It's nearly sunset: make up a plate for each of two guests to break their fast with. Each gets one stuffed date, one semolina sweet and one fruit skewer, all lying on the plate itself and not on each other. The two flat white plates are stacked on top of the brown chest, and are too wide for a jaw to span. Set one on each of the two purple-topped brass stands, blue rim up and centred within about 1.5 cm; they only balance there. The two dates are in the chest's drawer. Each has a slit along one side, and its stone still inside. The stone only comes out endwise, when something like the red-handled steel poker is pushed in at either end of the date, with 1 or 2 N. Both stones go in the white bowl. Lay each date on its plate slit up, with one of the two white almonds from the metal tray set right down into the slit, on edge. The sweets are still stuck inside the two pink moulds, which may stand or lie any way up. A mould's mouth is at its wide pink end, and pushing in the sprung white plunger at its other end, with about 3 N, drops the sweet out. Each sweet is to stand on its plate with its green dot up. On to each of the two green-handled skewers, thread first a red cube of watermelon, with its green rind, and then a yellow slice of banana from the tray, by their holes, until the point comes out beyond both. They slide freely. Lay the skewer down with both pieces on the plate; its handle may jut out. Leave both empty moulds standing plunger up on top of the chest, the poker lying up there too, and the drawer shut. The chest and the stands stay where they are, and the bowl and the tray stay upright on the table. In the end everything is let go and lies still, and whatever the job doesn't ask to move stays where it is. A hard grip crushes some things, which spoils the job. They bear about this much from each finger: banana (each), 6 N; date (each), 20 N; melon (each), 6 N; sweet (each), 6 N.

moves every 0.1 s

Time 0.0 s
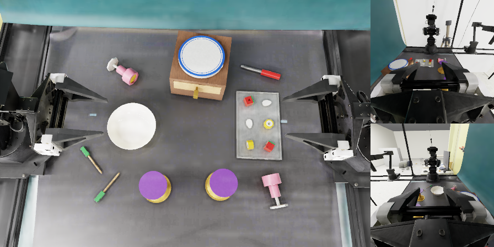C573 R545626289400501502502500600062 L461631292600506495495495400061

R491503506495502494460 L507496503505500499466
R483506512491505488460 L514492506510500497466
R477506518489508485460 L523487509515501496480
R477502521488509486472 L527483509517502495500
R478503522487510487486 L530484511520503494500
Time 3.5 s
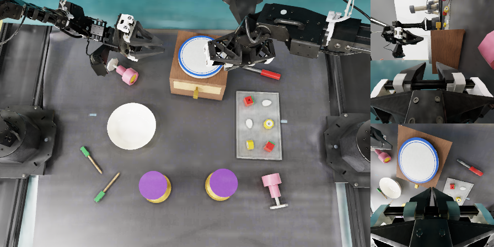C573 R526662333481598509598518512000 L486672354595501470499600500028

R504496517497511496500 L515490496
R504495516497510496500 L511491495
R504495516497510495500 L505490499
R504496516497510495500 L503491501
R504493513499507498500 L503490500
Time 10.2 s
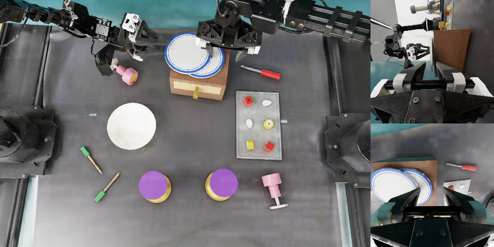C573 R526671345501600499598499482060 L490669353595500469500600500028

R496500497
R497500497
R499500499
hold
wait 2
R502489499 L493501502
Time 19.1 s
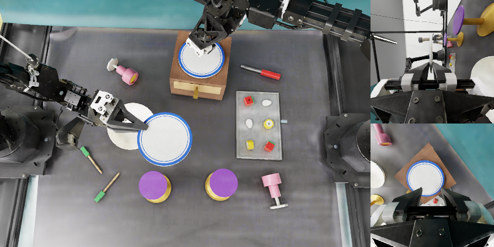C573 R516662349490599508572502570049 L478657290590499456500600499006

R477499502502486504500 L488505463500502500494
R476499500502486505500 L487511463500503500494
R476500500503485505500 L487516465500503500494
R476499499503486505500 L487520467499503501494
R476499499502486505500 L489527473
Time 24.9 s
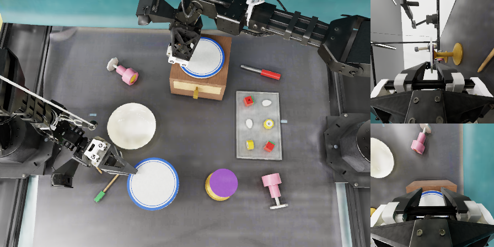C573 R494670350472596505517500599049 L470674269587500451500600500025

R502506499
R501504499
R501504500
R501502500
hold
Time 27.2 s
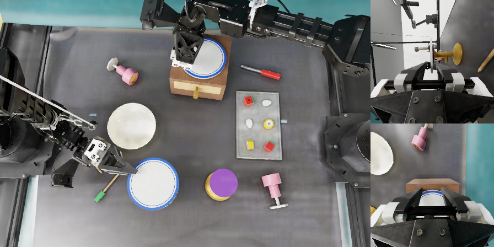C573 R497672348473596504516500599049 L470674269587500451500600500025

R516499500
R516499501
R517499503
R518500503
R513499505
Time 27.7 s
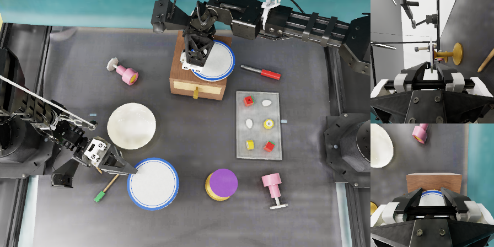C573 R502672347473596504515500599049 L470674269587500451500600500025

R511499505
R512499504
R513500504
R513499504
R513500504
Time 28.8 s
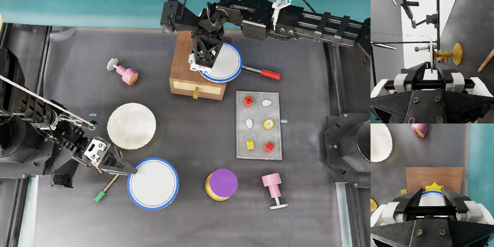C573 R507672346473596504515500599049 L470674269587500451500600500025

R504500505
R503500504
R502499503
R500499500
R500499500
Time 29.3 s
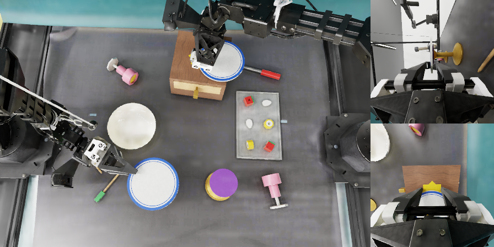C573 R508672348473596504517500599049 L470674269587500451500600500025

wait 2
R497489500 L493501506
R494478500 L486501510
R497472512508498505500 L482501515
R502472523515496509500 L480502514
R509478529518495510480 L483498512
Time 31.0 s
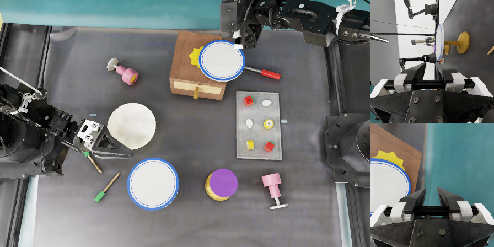C573 R526661371446567552495436577029 L469666279591508459490600498025

R514504505518490503500 L518493508499496504500
R514504501518489503500 L519493508498496504500
R513504498518488502500 L520492507498496504500
R512504494517488502500 L520492508499495504500
R513504492516489503500 L520493508499495504500
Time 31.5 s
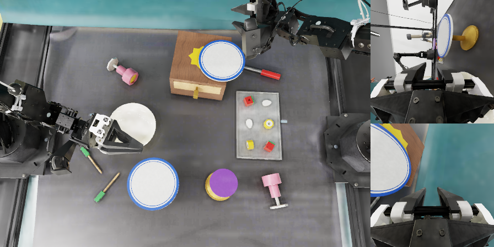C573 R533661371435549558484417553029 L475665282592515464483598496025

R513506487516488503500 L520498508498494504500
R513507484515488503500 L520502509498494504500
R512508480515487504500 L515501506498496503500
R512508477514487504500 L510501503499498502500
R513510472514486505500 L507499501
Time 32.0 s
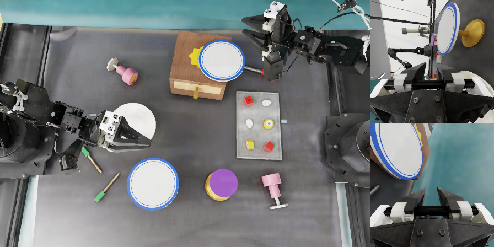C573 R539662363422531554480405525029 L479665284593519469478597494025

R513512467513485505500 L507498500
R513514465512486506500 L507498501
R514519461509486506500 L507497501
R509517473504490504500 L505499501
R509519475501491505500 L502500500
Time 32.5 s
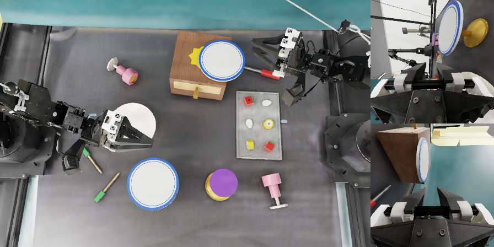C573 R544664350410514542485401502029 L480665285593519470478597494025

R509521473500491506500
R509520475499492505500
R508518477498494505500
R508516480497495506500
R507515481496496506500
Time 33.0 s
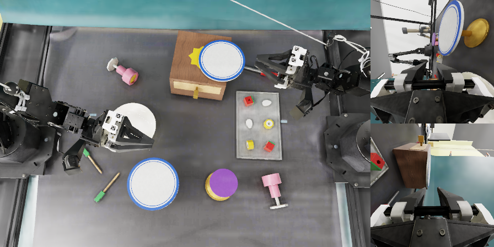C573 R547668341406504533495400496029 L480665284593519470478597493025

R507513484496497505500
R506512486495497503500
R501511490495498501500
R497510494495499500500
R493510494496499500500
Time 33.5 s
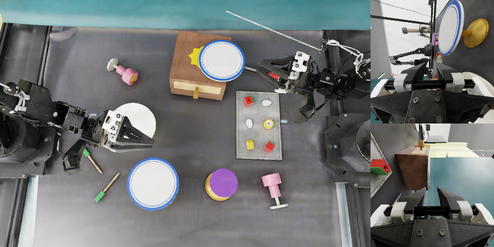C573 R548669339405500531499400497029 L480665284593519470478597493025

R492509494496498500500
R492508496496498500500
R495508497496499500500
R497509496496499500500
R497508496496499500500
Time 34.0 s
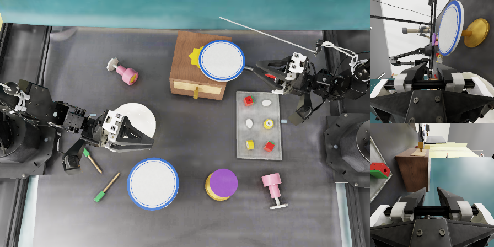C573 R546670339405499531500400497029 L480665284593519470478597493025

R497507496497499500500
R497507496497498499500
R498505497497499500500
R499503498
R499502498
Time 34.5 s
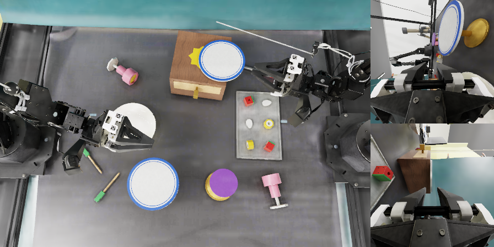C573 R545671338405500530500400500029 L480665284593519470478597493025

hold
hold
hold
R493500503
R487500505
R484500505
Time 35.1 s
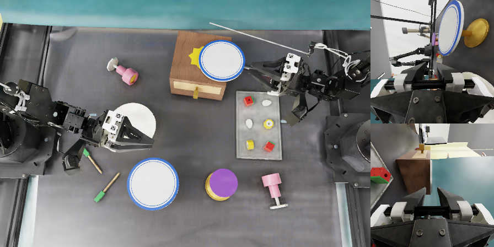C573 R543671339405500530500400500029 L480665284593519470478597493025

R486500504
R489501504
R490500504
R491500504
R492501503
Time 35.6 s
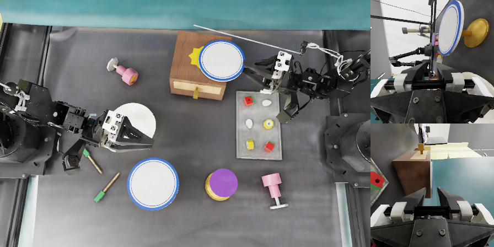C573 R538671340405500530500400500029 L480665284593519470478597493025

R492500504
R493500504
R496500502
R498500501
hold
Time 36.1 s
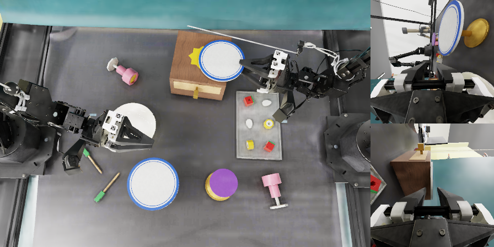C573 R536672341405500530500400500029 L480665284593519470478597493025

hold
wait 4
R500500500500499500471
R500499500500499500471
R500500500500500500485
R500500500500500500495
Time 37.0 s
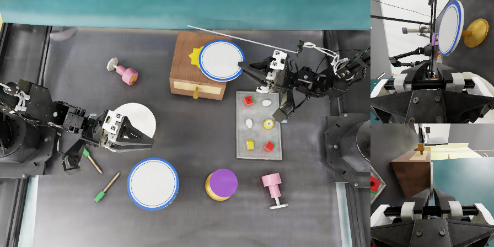C573 R536672341404500529500400500006 L480665284593519470478597493025

R501500501500500500495
R501500501500501500495
hold
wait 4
R499489498
R499479497
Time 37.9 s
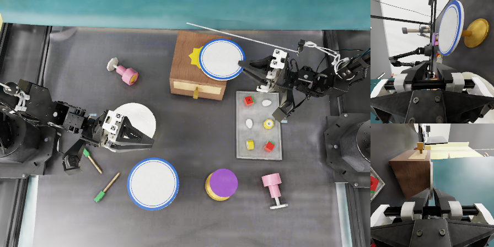C573 R535670341405500530500400500006 L480665284593519470478597493025

R493467485501502500495
R489463473501504500495
R486468464500505501495
R488476464499506501495
R491486467498507501495
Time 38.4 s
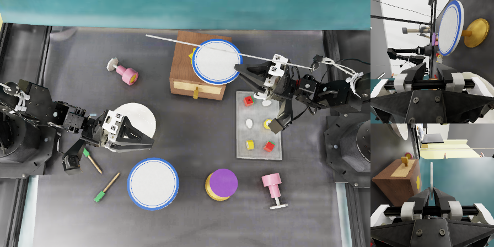C573 R530657330407500537500400499006 L480665284593519470478597493025

R493493470498507501495
R494497470499507500495
R494499469499507500495
R495501468499507501495
R494502467499507501495
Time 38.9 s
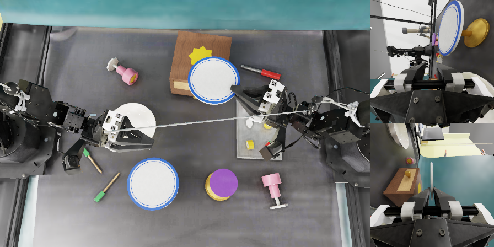C573 R527657316411500546499400500006 L480665284593519470478597493025

R494502465499507501495
R493501462499507501495
R494503461499507501495
R495504459500507501495
R497503469500506501495
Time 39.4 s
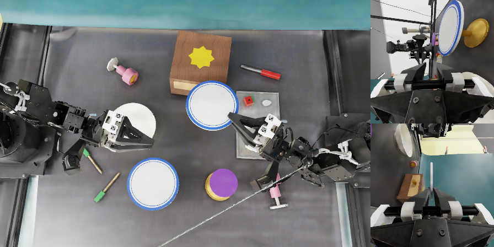C573 R525659300417501555499400500006 L480665284593519470478597493025

R498503469500506502495
R499504466500506502495
R499504462500506501495
R501505458500505501495
R503505459500506501495
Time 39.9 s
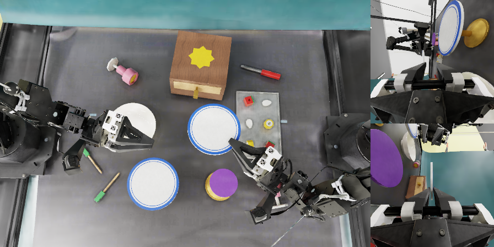C573 R526662285423501564499400500006 L480665284593519470478597493025

R504505459500506501495
R506506458500505501495
R507505458500506501495
R507504458500506501495
R507508463499505501495
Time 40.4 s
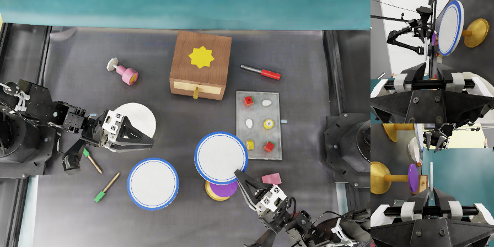C573 R529666268430500571499400499006 L480665284593519470478597493025

R507510469499503501495
R506509476500502501495
R504507480500502501495
R503505483
R501503487
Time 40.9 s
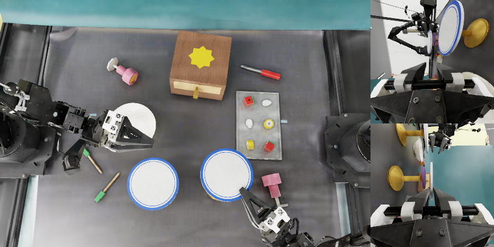C573 R532671260433501574498400499006 L480665284593519470478597493025

R499503490
R499504494
R498504495
R498505496
R498505496
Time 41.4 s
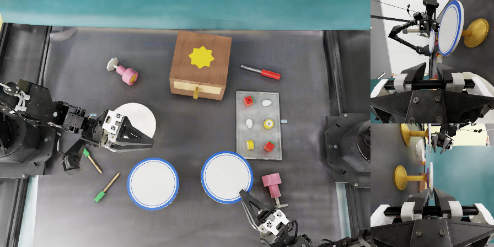C573 R532674259433500575498400499006 L480665284593519470478597493025

R498503495
R498501496
R498499495
R498498495
R498498495
R498498495
R498498495
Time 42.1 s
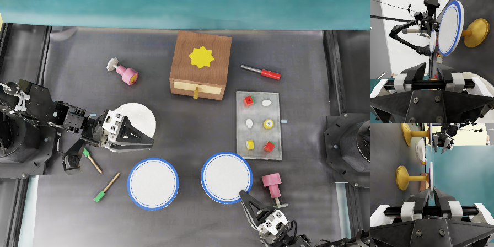C573 R532675259433500574499400499006 L480665284593519470478597493025

R498498496
R499498498
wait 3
R500497499
R500495500
R498495498
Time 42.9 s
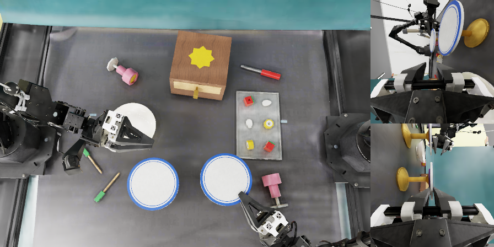C573 R531675258432500574499400499006 L480665284593519470478597493025

R497496494
R496496493
R497499495
R499502498
R500502500
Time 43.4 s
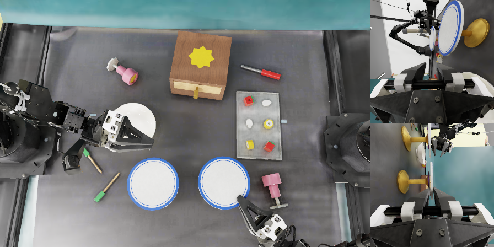C573 R530674256432500573500400500006 L480665284593519470478597493025

hold
hold
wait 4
R500500500500501500521
R500500500500501500521
R501501501500501500515
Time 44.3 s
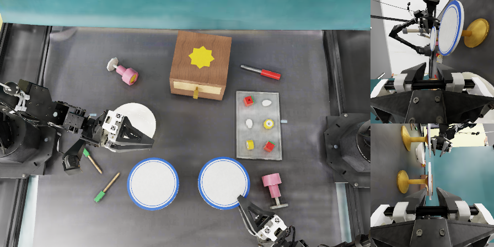C573 R530674256433500574500400500024 L480665284593519470478597493025

R501502501
hold
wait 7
R506500492 L506503504494497505508
R514500484 L512505507489494510508
R520487482497499502500 L516504508488492511500
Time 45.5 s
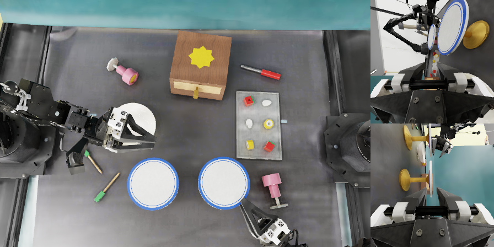C573 R533675253433500574500400500025 L482667286593524472471594484033

R522475484495499503500 L516501509489492510500
R520467489493500504500 L514498507491493508500
R516463502492501504507 L513496508491493507500
R511460513491501504507 L512496507491493506500
R508459518490501504500 L512496508491492506500
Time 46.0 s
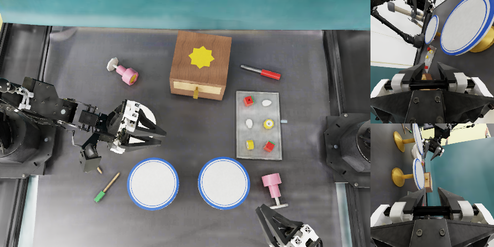C573 R540661250432505574506401512031 L487669289591534478460585466033

R505472514493500503500 L510495505494495504500
R496482522493501502500 L509494506494495503500
R488488532491501501500 L510493507493493504500
R483486541488502501500 L511493509492492505500
R488490530492502501500 L509493506495494503500
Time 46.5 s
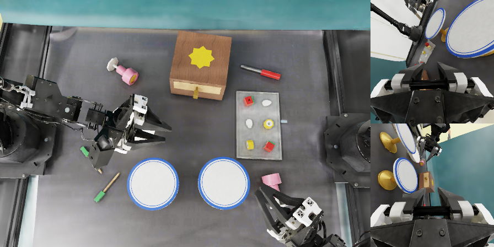C573 R537654261433513573509404526032 L490669292590541483456577453033

R488494529493502501500 L509492506495494503500
R486498532491501501500 L509492507493493503500
R482497540490502501500 L510490507491492504500
R486498531493502500500 L508492506495494502500
R488499531493501500500 L508491506495493502500
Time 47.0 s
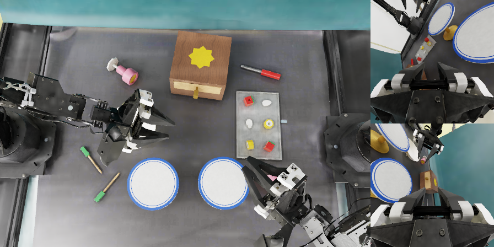C573 R532653273435521573511408537032 L492669294588546488456569442033

R488501533492500501500 L509490506493492502500
R487501541490501501500 L510490508492491503500
R491501532494501500500 L509490506495494502500
R493501531494501501500 L508490506495493502500
R493503534492501501500 L509490507494492502500
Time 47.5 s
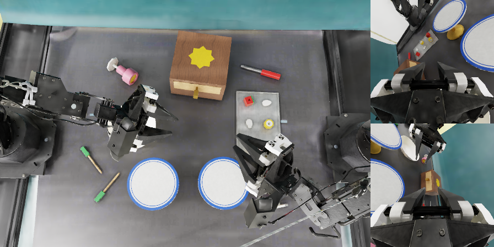C573 R527654286435530570512414549032 L494669297585552494460559430033

R493503543491502501500 L510489508493490502500
R496502533494501501500 L508490506495493501500
R499503531494501501500 L508490505494493501500
R500504533492500501500 L509491507493491502500
R500504542491501501500 L509491508493490503500
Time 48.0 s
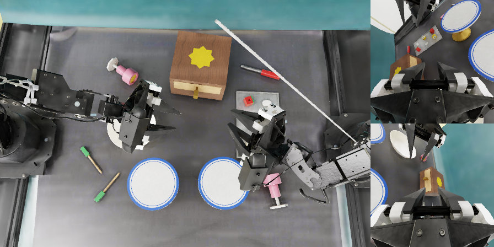C573 R525655301436538567515421559032 L496668300583556500467549419033

R501504533494501500500 L508492505495493502500
R505505531494501500500 L508493505495493502500
R507506532492500501500 L508494506494491502500
R510507541491502501500 L509494508493490503500
R508505532494502500500 L508494506495492501500
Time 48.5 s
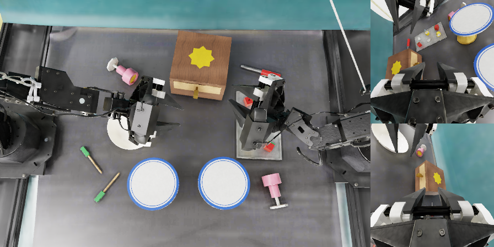C573 R528657316437544564519429568032 L498667303579561505476539411033

R512507528494501500500 L508494505495492501500
R516508529492500501500 L508494507495490502500
R520509537490501501500 L509494507495489503500
R516508528493502500500 L508494505498493501500
R519508524493502500500 L507495505499494501500
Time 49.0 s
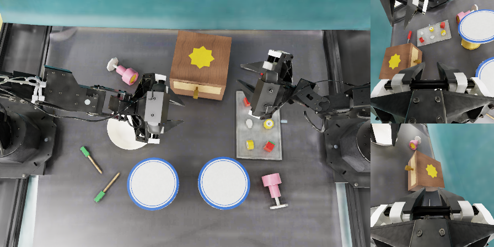C573 R534659328436549559522438575032 L499667305575565510488529405033

R523510521491500500500 L508494507497492502500
R530512528489502500500 L509494508495490502500
R523509522493502500500 L507494505496493501500
R525511516493501500500 L507494505496492501500
R530513513490500500500 L508495506495490502500
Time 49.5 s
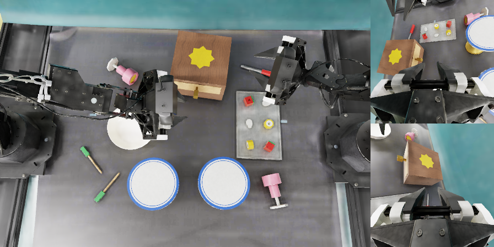C573 R544661337436555554524448582032 L501667308571569515500522402033

R537514517488502500500 L509494507495488502500
R539516514487503500500 L509494507495487502500
R540517507486503501500 L508494508495487502500
R537516503487502501500 L508495508495488502500
R538518499485503500500 L508494508495488501500
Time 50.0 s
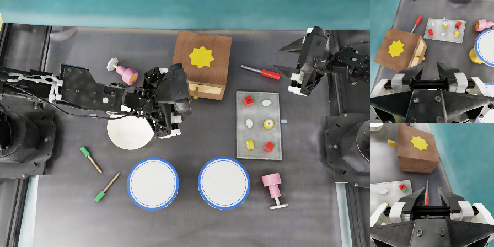C573 R560666342436562546529464589032 L503668311563575522520512403033

R539520495483503500500 L508494508495486501500
R534518494485503500500 L508494507496488501500
R530522494482503501500 L509495507496486502500
R527525493479503501500 L509496508495483502500
R514532501480502499500 L508496507495483502500
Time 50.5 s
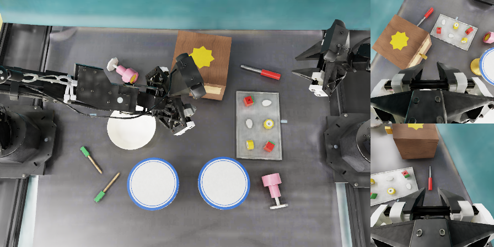C573 R574674340438571533534487593032 L504669314553580529543505410033

R502533507484501498500 L507496507497485501500
R491528510488500498500 L507495506498489500500
R491519510492500499500 L506495504499493500500
R491515507496500500500 L507495506498489501500
R491513504 L507496507497484501500
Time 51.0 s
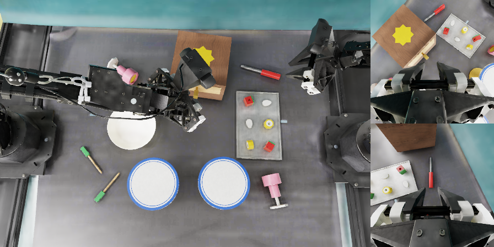C573 R573685343440577523535499594032 L506670316544583534560501420033

R492508503 L506495505498488500500
R494504501 L506495505499487500500
R496501501 L505496506498483501500
R497500501 L506496506498481501500
R497500501 L505496507499480500500
